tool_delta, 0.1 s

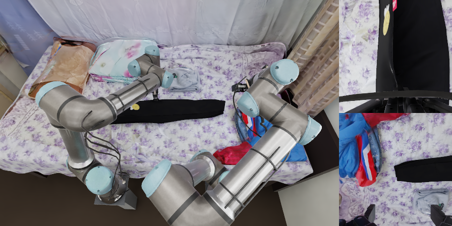R 347 649 549, 2 87 49, -100 0 4, 88. L -89 887 695, 1 97 -23, -4 23 97, 9. Camera 1071, 0 83 55, 100 1 0

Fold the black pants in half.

L500519504505500501491
